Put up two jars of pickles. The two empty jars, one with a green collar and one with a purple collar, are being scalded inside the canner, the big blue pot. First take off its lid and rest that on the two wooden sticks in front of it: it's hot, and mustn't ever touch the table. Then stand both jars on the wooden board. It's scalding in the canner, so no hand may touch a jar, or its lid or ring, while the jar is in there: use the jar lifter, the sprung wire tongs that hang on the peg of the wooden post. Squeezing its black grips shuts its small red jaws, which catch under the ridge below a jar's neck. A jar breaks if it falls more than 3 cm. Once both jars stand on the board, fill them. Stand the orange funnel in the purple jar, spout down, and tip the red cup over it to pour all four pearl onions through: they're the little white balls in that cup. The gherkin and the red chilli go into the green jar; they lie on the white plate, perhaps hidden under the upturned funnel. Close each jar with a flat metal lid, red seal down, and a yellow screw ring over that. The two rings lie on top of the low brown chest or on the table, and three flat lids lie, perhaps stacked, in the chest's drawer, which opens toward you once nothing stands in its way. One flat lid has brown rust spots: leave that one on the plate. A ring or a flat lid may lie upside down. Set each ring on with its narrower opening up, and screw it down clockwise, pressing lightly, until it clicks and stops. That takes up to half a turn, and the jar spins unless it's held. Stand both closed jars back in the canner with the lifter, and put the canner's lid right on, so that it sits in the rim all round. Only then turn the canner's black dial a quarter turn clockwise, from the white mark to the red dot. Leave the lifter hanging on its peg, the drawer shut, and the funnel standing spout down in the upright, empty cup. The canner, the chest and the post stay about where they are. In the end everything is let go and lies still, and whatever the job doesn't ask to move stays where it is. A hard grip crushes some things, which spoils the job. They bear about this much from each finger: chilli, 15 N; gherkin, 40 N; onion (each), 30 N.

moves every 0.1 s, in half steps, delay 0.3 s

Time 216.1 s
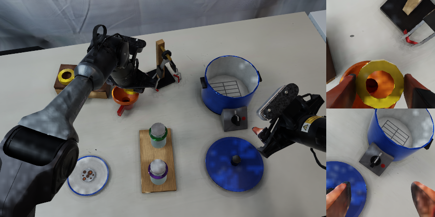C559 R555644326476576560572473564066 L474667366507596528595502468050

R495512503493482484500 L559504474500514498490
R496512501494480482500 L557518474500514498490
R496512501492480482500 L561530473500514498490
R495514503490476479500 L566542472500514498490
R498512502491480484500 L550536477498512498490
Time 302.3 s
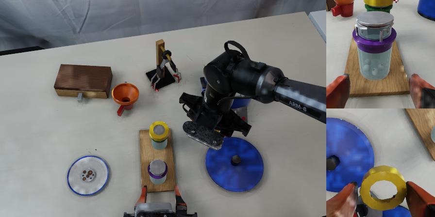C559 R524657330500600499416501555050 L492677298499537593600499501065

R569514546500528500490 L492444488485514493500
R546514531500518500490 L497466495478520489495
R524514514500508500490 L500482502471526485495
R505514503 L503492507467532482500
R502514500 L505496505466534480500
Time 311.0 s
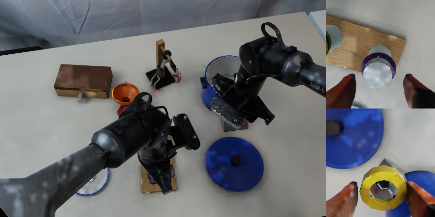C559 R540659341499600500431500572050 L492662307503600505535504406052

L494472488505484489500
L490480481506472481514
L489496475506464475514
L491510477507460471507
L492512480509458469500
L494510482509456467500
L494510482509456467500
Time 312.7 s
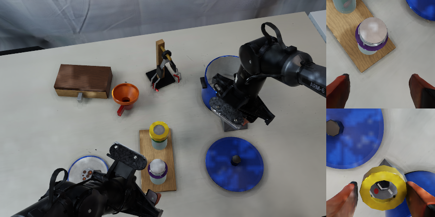C559 R540659341499600500431500572050 L484662293538586534584482449065

R432492454500474502490 L506518508512468482500
R448492466502480502490 L503518507509476490500
R449490464502480502490 L503524507511476496500
R441488460502478502490 L503528507515476499500
R431486454502474502490 L503532507518472502500
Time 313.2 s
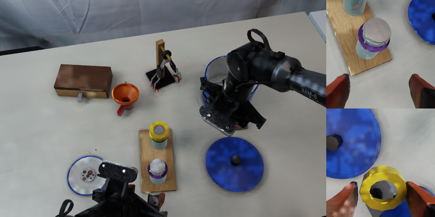C559 R532659336500600499424500565050 L486664292542576549590471467065

R446484465502482502490 L496526507516478504500
R446482467502482502490 L496522507517480508500
R441484462502480502490 L496524507520480511500
R431484454502474502490 L498526508524478514500
R447488463500480500490 L498516510520484511500
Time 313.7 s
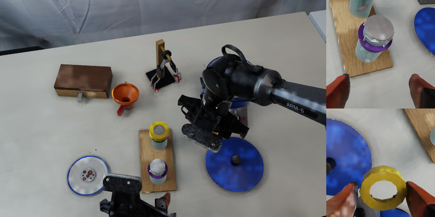C559 R520659328499600500414499551050 L489668292536571560593472478065

R449490464498480500490 L500510510523486509500
R443488461498478500490 L502510509524486512500
R433488452500474500490 L504512509527484514500
R449490462500480500490 L500508510522486511500
R449492462500480498490 L498506510524486512500
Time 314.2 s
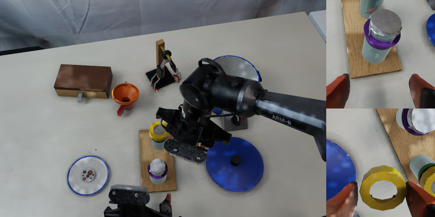C559 R508657321497600501407497538050 L489672293524566571597481485065

R443494461498478498490 L498508508527486514500
R434494454498474498490 L501508506531486515500
R453508465498482498490 L499512512535482516500
R474524480499488496490 L500512518541478518500
R491520494499494496490 L497514532534482514500
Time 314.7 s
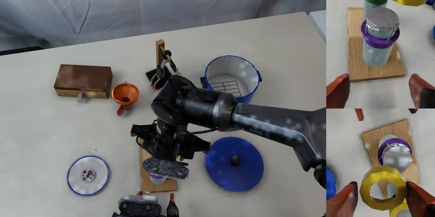C559 R495656312497600500403497522050 L490675293513557582599490492065

R494510501 L495512542526486510500
R495498503 L492512543517492506500
R495494503 L495508542516496504500
R495494503 L498504528512498503500
R493494503 L499500524510500502500
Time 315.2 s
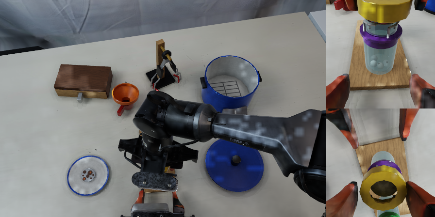C559 R491660308501600498401501516050 L490679298498542591600499502065

R495494503 L499498522508500502500
R495496503 L499498522508502502500
L499498522506502501500
L499500522505502503500
L499500522505502503500
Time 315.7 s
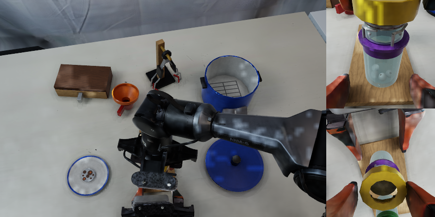C559 R491660308500600499401500515050 L490680303496539592600500505065

L498500516505502503500
L498500508505502503500
L499500504505502503500
L499500504505502503500
L499500504505502503500
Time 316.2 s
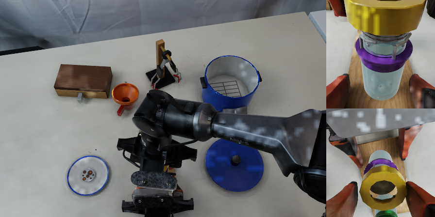C559 R490660308500600499401500515050 L490680306496538592600499505065

L499500504505502503467
L500498502504502501467
L500498502504500501480
L498498502502500500491
L498498500502500500491
L500498500500500500491
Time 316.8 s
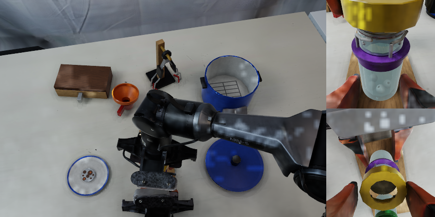C559 R490660308500600499401500515050 L490680307496537593600501503042

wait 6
R500502500
hold
R500504500
R502506500
R502506500
R502504498
R502504498
R504504499
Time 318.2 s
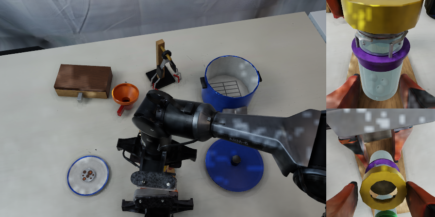C559 R490660309499600499401500515050 L490680307496537593600501504042

R504504499
R503504497
hold
hold
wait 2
R500502500
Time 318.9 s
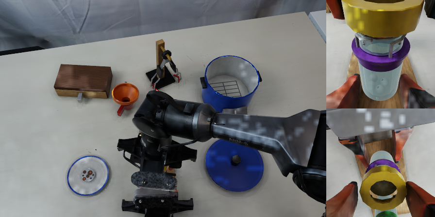C559 R490660308500600499401500515050 L490680307496537593600501503042

R500504500
R500504500
R500506500
R500506500
R500506500
R500506500
R500506500
R500504502
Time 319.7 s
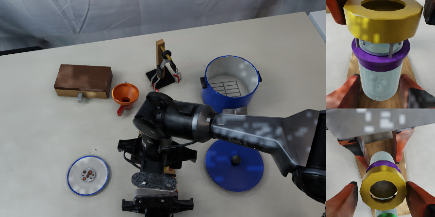C559 R490661308500600499401500515050 L490680307496537593600501503042

hold
hold
hold
hold
hold
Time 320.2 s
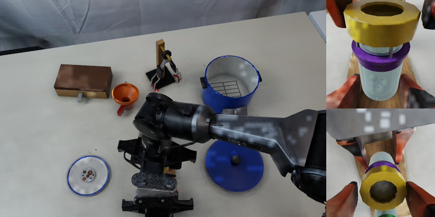C559 R490662308500600499401500515050 L490680307496537593600501503042

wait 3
R500500500500516502490
R500504500500532502490
R500506500500556502490
R500506498498572502490
R500506498498580502490
R500508498498582502490
R500506500498584502490
R500506500498584502490
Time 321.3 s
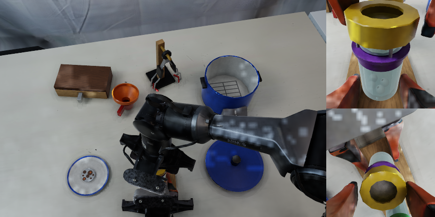C559 R491663309499600499409500542050 L490680307496537593600501503042

R500508500498584502490
R500510498498584502490
R500510498498584502490
R500510498498584502490
R500510498498584500490
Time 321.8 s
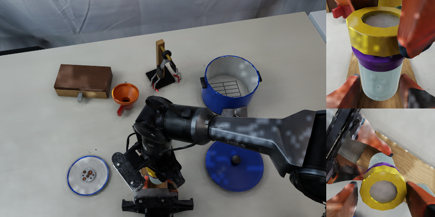C559 R492664308499600500446500584050 L490680307496537593600501503042

R500510498498584500490
R502508500498584502490
R502508500498584502490
R500510500498584502490
R500510498496584501490
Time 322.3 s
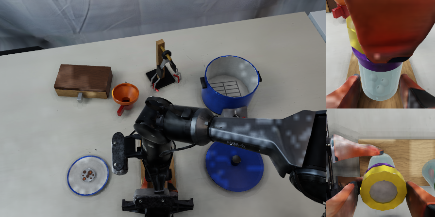C559 R493664307499600500500500600050 L490680307496537593600501503042

R500508500496586501490
R500500500500500500490
R500500500500500500490
R498500500500494500490
hold
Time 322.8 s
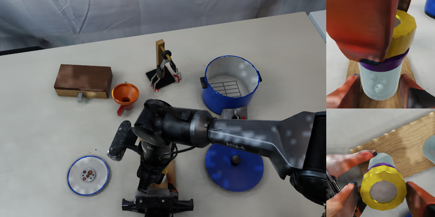C559 R494664306500600502537498593050 L490680307498537593600502502042

hold
hold
hold
hold
hold
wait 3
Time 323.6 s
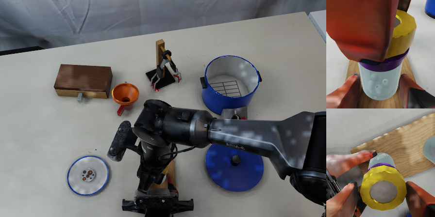C559 R494664306500600502535498594050 L490680307497537593600502502042

R500502500500502500516 L500500500500500498525
R500500500500502500516 L500500500500500498525
R500500500500498500512 L500500500500500500516
hold
hold
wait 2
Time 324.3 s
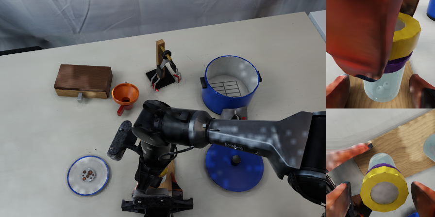C559 R494665306500600502538498592065 L490680307496536593600500504065

R502472502500498502500 L503494470
R503446507499500504500 L503486441
R501448506 L500488445
R508458528504508509510 L496468452
R516474549509514514510 L491448459
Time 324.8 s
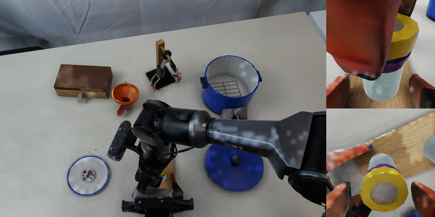C559 R493663306500600502536498593066 L491679305497536593600499504065

R518482557511518517506 L490440463
R518488568516520522500 L482434469495508503500
R518492576519522525500 L470428477490514500500
R514494565518518520500 L471444483490514500500
R516494573520520521500 L468468489483520494500
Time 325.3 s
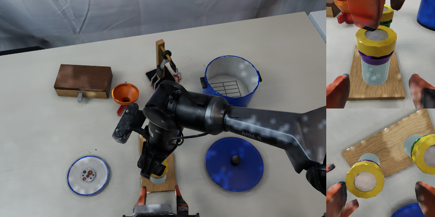C559 R496657313493600505543498590076 L492670296498537593600497503065

R518492582521522523500 L462482494476524488500
R516492567518518520500 L468494495479522491500
R517492571519520523500 L466494496478522487500
R519492578521522523500 L460490497478524481500
R516492567518518520500 L466494496481520483500
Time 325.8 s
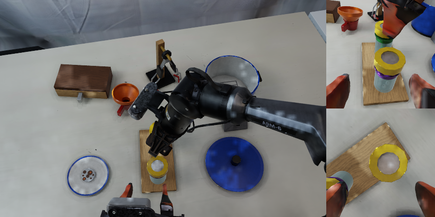C559 R499657326481596518555496584076 L485658294509544589599491494065

R516490567518518520500 L456490496486518482500
R515490569520518521500 L446484496486516478500
R516490565518518520500 L443484497486514480500
R516488567518518520500 L442484495491510488500
R516488567518518520500 L438482494495508495500
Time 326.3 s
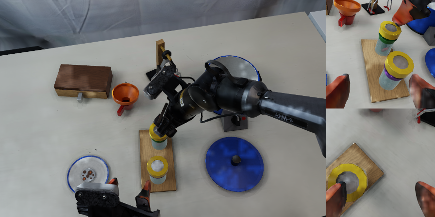C559 R502658338471591531565495575076 L476654296525551582596477485065

R517490569518520520500 L430478494498506500500
R517494571517520522500 L427478496497504512500
R519498572517520522500 L430480494497502522500
R517500569518518520500 L435480496496502528500
R505508567514516518500 L448478496493502529500
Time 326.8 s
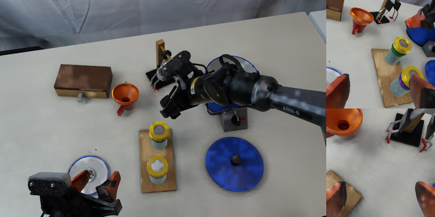C559 R505656351464582545575497566076 L461647297531549581593466485065

R496512563511512513500 L458480497489502528500
R492514556508508510500 L466488494488502526500
R489508551508506508500 L470492495489498522500
R492500537507504506500 L480498498491498514500
R493496523505504505500 L482498498491498512500
